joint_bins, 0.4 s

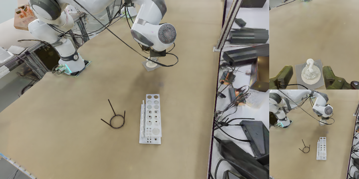R joints -27 43 33 -86 22 98 -123, 589 167 166, -39 66 -64, 86 51 -1, 60. Camera 841 -532 641, -35 56 -75, 90 41 -12

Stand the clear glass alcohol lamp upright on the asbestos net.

127 128 128 128 128 128 128 255
